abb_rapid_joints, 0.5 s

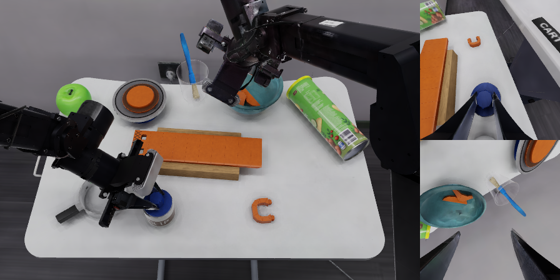R joints 28 123 96 -25 7 -130, 507 -67 162, 57 18 -80, 30 86 41, 87. L joints -21 105 46 -22 45 81, 231 84 75, -19 -72 -67, -97 25 1, 25. Camera -33 -27 708, 53 1 -85, 0 -100 -1
T_ROB_R: MoveAbsJ [27.8,122.7,95.8,-25.2,6.7,-130.1], vmax, fine, tool0;
T_ROB_R: g_MoveTo 86.8;
T_ROB_L: MoveAbsJ [-20.7,105.3,46.0,-21.8,45.5,81.3], vmax, fine, tool0;
T_ROB_L: g_MoveTo 25.3;

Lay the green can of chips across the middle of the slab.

T_ROB_R: MoveAbsJ [23.8,121.5,95.5,-30.7,4.2,-109.1], vmax, fine, tool0;
T_ROB_R: g_MoveTo 87.8;
T_ROB_L: MoveAbsJ [-20.8,105.9,45.7,-21.5,43.0,81.4], vmax, fine, tool0;
T_ROB_L: g_MoveTo 0.0;
